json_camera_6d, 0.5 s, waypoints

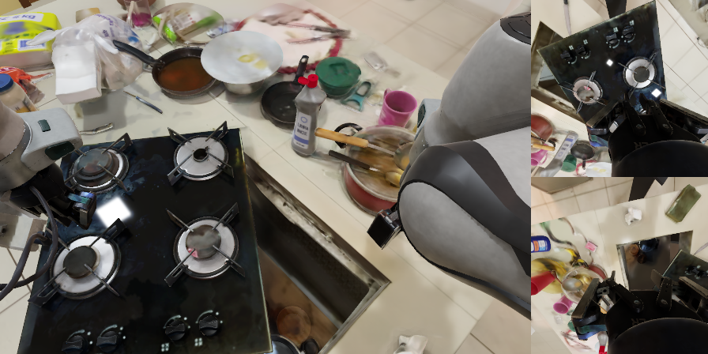R 211 80 533, 1 55 84, -84 46 -29, 79. L -317 72 568, 1 53 85, -99 -13 9, 31. Camera 748, 0 -55 -84
{"right": {"position": [0.211, 0.080, 0.533], "rotation": [0.543, 0.700, -0.464, -0.839, 0.458, -0.292], "gripper": 0.079}, "left": {"position": [-0.317, 0.072, 0.568], "rotation": [-0.160, 0.838, -0.522, -0.987, -0.133, 0.089], "gripper": 0.031}}

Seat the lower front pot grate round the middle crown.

{"right": {"position": [0.211, 0.080, 0.533], "rotation": [0.543, 0.700, -0.464, -0.840, 0.458, -0.292], "gripper": 0.079}, "left": {"position": [-0.277, 0.029, 0.577], "rotation": [0.060, 0.833, -0.550, -0.998, 0.052, -0.031], "gripper": 0.030}}
